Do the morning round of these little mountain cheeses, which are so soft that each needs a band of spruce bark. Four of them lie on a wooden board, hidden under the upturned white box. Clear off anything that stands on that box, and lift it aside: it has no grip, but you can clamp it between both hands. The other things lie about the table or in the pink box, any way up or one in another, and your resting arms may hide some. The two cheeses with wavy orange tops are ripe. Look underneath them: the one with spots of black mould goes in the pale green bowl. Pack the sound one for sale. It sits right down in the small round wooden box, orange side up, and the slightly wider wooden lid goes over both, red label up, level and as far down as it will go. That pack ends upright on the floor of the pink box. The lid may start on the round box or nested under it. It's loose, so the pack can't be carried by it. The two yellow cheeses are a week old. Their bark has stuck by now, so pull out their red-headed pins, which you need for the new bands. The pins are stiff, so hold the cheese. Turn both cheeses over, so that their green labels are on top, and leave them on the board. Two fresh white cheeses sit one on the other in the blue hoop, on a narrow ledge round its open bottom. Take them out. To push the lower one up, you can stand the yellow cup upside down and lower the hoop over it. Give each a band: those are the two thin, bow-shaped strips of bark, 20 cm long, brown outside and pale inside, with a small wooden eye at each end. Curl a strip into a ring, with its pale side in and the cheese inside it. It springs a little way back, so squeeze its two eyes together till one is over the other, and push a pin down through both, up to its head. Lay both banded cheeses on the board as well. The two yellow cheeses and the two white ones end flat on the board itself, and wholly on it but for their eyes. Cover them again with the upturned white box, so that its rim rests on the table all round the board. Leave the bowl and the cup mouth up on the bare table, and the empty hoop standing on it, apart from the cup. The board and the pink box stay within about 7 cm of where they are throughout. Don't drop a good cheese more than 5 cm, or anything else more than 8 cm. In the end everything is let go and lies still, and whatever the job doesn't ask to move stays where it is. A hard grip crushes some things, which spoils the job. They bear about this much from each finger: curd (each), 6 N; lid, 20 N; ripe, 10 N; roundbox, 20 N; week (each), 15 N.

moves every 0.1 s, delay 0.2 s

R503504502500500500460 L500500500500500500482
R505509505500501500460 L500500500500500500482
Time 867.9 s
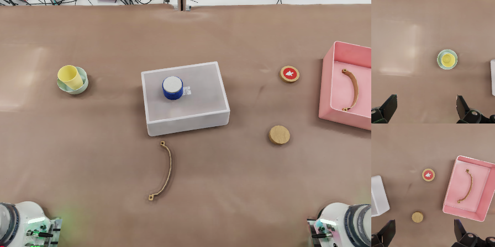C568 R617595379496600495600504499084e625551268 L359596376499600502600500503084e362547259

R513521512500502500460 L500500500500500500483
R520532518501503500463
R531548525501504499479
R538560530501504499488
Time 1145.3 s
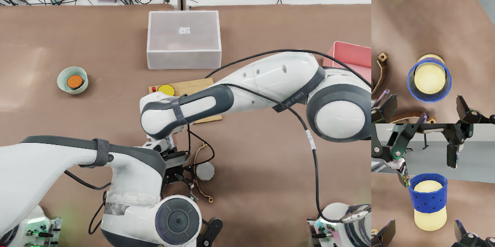C568 R491704259524544413404501474084e574607302 L491690247499600501438500422084e397555255

R498501499 L499499498
hold
hold
hold
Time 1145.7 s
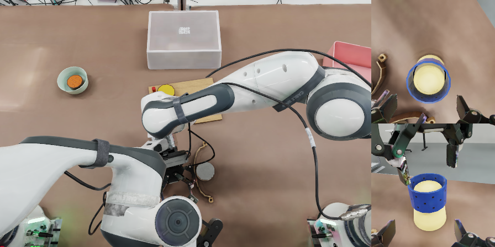C568 R491704259523543413403500474084e574608303 L491690247499600501438500422084e397555255

hold
hold
hold
hold
R501502496 L500505501
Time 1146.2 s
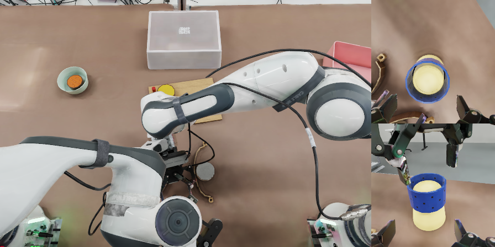C568 R491704258523543413403500474084e574608303 L491690246499600500438500422084e397555255

R502504492 L501510502500502500500
R504508484 L501518502
R507512476 L501524502
R510514472 L507525499
R511514471 L513524497
R512512473 L517518495
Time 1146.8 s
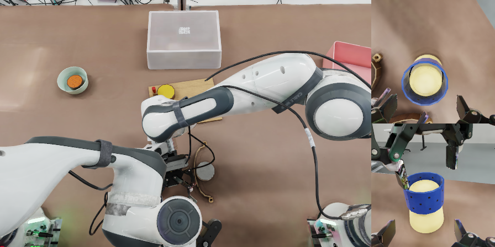C568 R490706255522543413403499475084e574609303 L490693246498600499438498422084e399556256

R511510477 L518513495502500498500
R510507483 L515509495503500498500
R509505486 L510508497503500498500
R508504489 L507507500503500498500
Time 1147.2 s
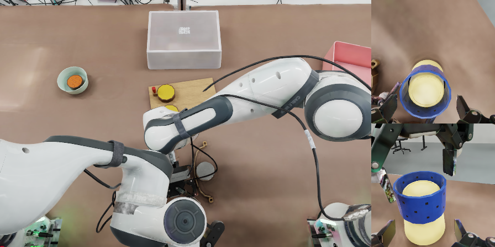C568 R492710247523543413403499474084e574609302 L493697244498600498437497423084e402558259

R508504489 L506505502503500498500
R508504489 L505505503503500498500
R508503490 L505505503503500498500
R507503490 L505505503503500498500
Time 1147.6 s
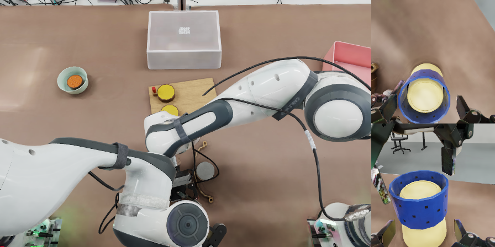C568 R493711245523543413403499474084e574609302 L494697243498600498437497423084e404559259

R507503490 L505505503503500498500
R506502492 L505505503503500498500
R506501493 L504505501
R506500495 L503504500
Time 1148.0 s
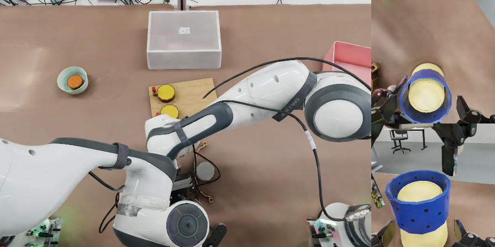C568 R494712243523543413403499474084e573609302 L494697244498600499437498423084e404559259

R505500496 L502503499
R505500497
R505500497
R505500497
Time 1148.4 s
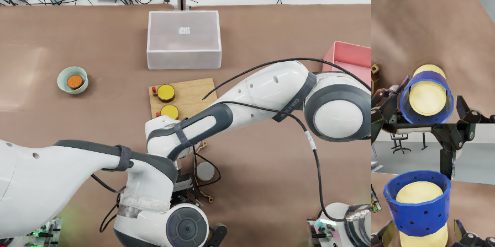C568 R494713242523543413403499474084e573609302 L494698244499600500437500423084e404559258

R505500497
R505500497
R504499499
R503498500
R502497502
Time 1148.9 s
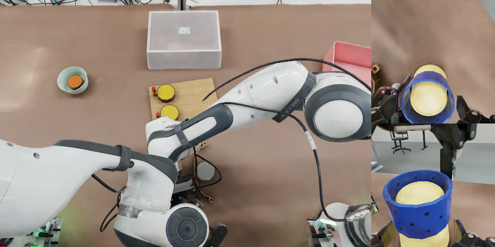C568 R494713241523543413403499474084e573609302 L495698244500600500437500423084e405559258

R502497502
R502497502
R502497502
R502497502
R502497502
R502497502
R502497502
R502498502
R501499501
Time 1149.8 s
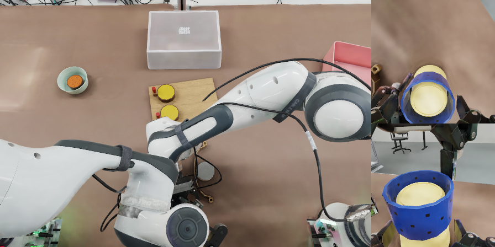C568 R495713241523543413403500474084e574608302 L495698244500600500437500423084e405559258

hold
hold
hold
R499501499
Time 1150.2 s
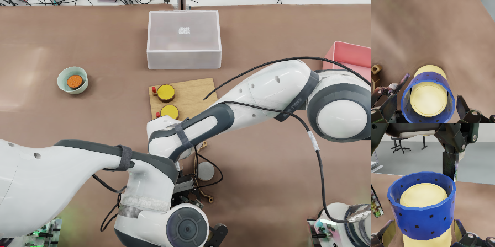C568 R495712242523543413403500474084e574607302 L495698244500600500437500423084e405559258

R499501499
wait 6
R499500500500500500482 L500500500500500500460
R499500500500500500482 L500500500500500500460
R499500500500500500482 L500500500500500500460
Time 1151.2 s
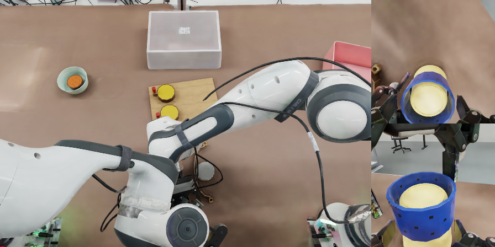C568 R495712242523543413403500474084e574607301 L495698244500600500437500423084e405559258

L499500500500500501460
L499500500500500501460
L499500501500500501460
hold
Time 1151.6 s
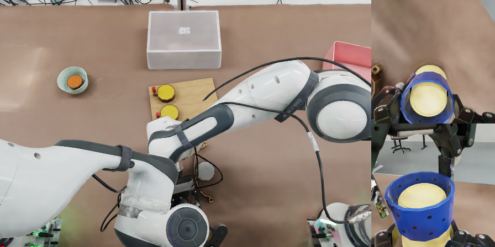C568 R495712242523543413403500474069e574607301 L495698244500600500437500423073e405559258

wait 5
L499499500500498501490
L499498500500496501490
L499496500500493500490
L499495500500490500490
L499494501500488500490
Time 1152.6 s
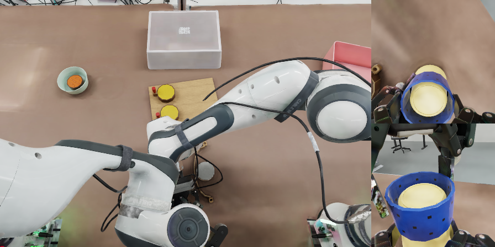C568 R495713241523544413403500474069e574607301 L495698244499600500437500422073e405559258

L499492501500488500490
L499491501500488500490
L499490501500489500490
L499489501499490500490
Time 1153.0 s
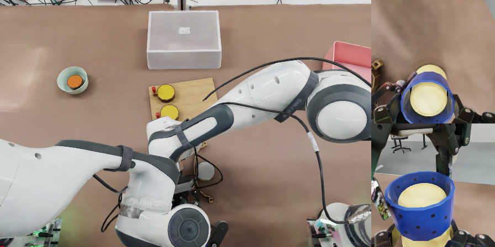C568 R495713241523544413403500474069e573607301 L495698244499600501446500416073e405559258

L499489500499492499490
L499489500499494499490
L499490500500496499490
L498489500500500499490
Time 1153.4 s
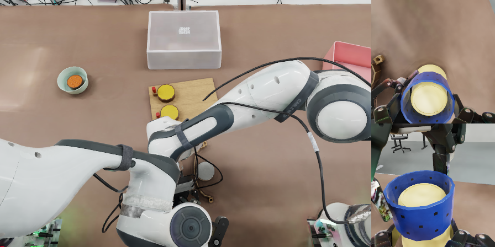C568 R495713241523544413403500474069e573607301 L495698244498600500452499412073e405560258

L498488500500502499490
L498487500500505499490
L498486500500508499490
L499486500500511499490
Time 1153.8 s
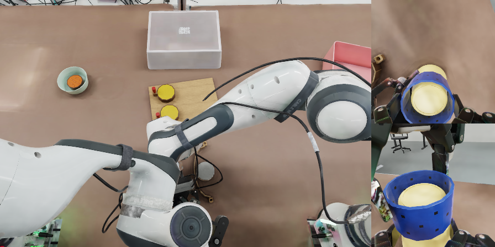C568 R495712242523544413403500474069e573607301 L495698244498600500453499412073e405559258

L499485500500512499490
L499485499500512499490
L499485499500512499490
L498485499499512499490
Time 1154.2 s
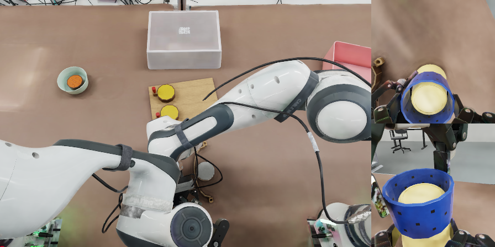C568 R495712242523544413403500474069e573607301 L495697244498600501446499416073e405559258

L498485500499512499490
L498486500499511498490
L498486500499509498490
L497487501499506499490
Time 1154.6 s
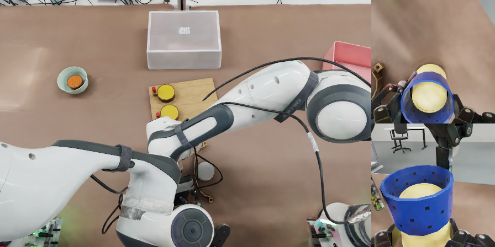C568 R495712241523543413403500474069e573607301 L495695244498600501437499422073e404559258

L497488501499504499490
L497489501499503499490
L497490500
L497490500
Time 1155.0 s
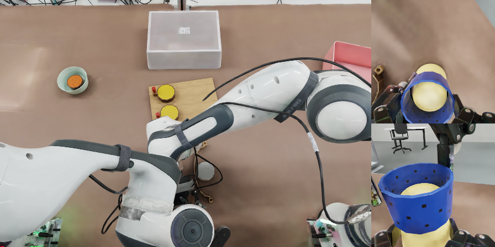C568 R495712241524543413403500474069e573607301 L496695244498600501434499425073e404559258

L497490500
L497490500
L497490500
L497491500
L496493500
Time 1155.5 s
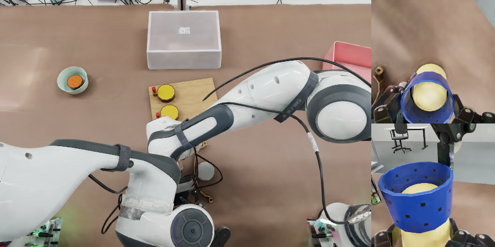C568 R495712242524544413403500474069e573607301 L496694244498600501433499426073e403558258

L496497500
L496500499
L496502499
L496503498
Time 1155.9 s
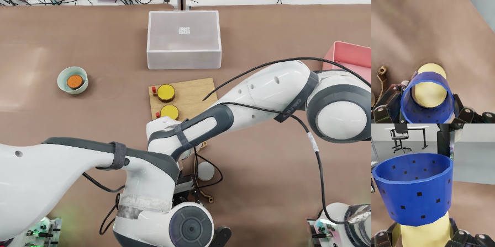C568 R495712242524544413403500474069e573607301 L496691244499600500432500427073e402557257

L495503499
L495503498
L496503499
L496503499
L496503499
L496503499
L497498498
L497492498
L494479499500498500490
L491468500501496500490
L471467501501488500490
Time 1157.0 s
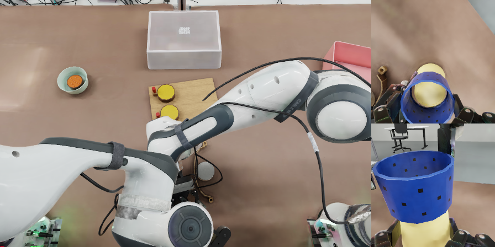C568 R495713242524544413403500474069e573607301 L496691244499600500432499426073e400557256

L452471501502481500490
L429482503502475500490
L413490505504470500490
L408496515505467500490
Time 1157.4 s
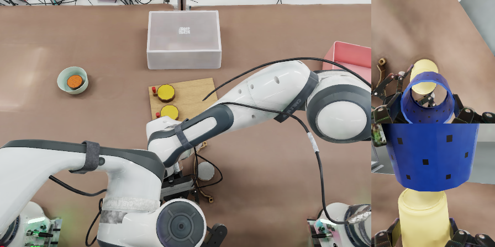C568 R495713242524544413403500474069e573607301 L490682242499600497441497419073e391552251

L409499524506466499490
L418502540506464498490
L427504553505463497490
L439507565504463497490
